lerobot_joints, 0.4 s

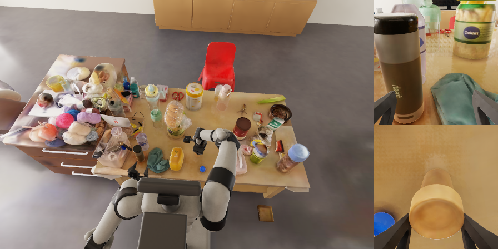R joints -73 10 -112 -60 61 35 -24, 429 -123 77, -1 -1 -100, 95 -32 -1, 48. L joints 51 47 0 -114 19 -40 3, 301 234 89, 99 -17 1, -17 -99 0, 72. Camera -165 -45 1263, 56 1 -83, 5 -100 2
{"right_j1.pos": -72.9, "right_j2.pos": 10.1, "right_j3.pos": -111.6, "right_j4.pos": -60.0, "right_j5.pos": 61.2, "right_j6.pos": 35.1, "right_j7.pos": -24.2, "right_grip.pos": 53, "left_j1.pos": 51.0, "left_j2.pos": 46.8, "left_j3.pos": 0.0, "left_j4.pos": -114.3, "left_j5.pos": 19.3, "left_j6.pos": -40.1, "left_j7.pos": 3.1, "left_grip.pos": 80}

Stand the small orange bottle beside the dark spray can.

{"right_j1.pos": -73.1, "right_j2.pos": 10.3, "right_j3.pos": -111.5, "right_j4.pos": -60.3, "right_j5.pos": 61.3, "right_j6.pos": 34.8, "right_j7.pos": -23.8, "right_grip.pos": 3, "left_j1.pos": 51.0, "left_j2.pos": 46.8, "left_j3.pos": 0.0, "left_j4.pos": -114.3, "left_j5.pos": 19.3, "left_j6.pos": -40.1, "left_j7.pos": 3.1, "left_grip.pos": 80}
